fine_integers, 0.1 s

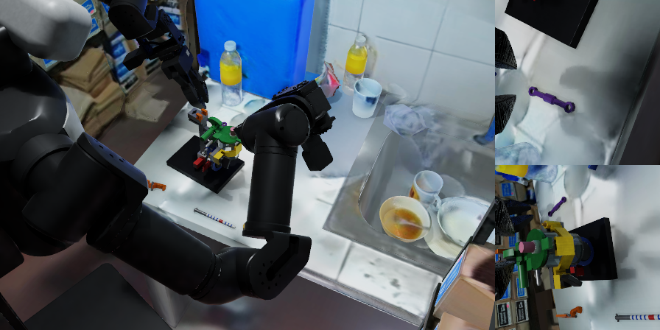R 446 -97 218, -3 71 -71, -100 -1 2, 25. L 527 136 89, 23 -41 -88, 80 59 -7, 25. Camera -143 -708 1068, 46 46 -76, 71 -70 0
44610,-9688,21832,-17733,17652,7591,2500,52718,13558,8933,12055,24331,-3869,2516

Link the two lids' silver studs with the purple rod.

44647,-9766,21956,-17735,17647,7558,2550,53193,16619,6359,15124,23454,-3172,2582
